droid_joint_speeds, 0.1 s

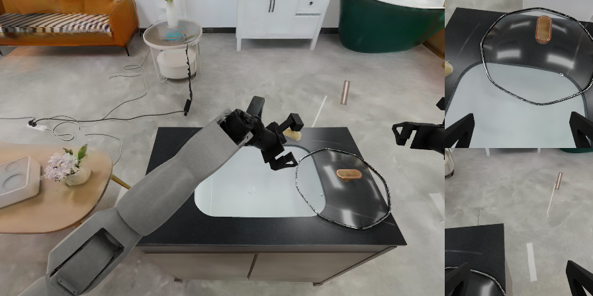R joints 4 -46 -11 108 -55 -43 -15, 620 -499 201, 88 -8 -47, -9 -100 0, 89. L joints 38 22 -49 -95 13 46 49, 570 -135 152, 10 -77 -63, -99 -14 1, 88. Torso joints -345. Base. Head 0 50. Camera 161 61 664, 64 0 -77, 0 -100 0

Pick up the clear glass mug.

[0.00, 0.00, 0.00, 0.00, 0.00, 0.00, 0.00, 0.00, 0.03, 0.20, 0.06, -0.21, 0.33, 0.11, 0.00, 0.00, 0.000, 0.000, 0.000, 0.00, 0.00, 0.00]
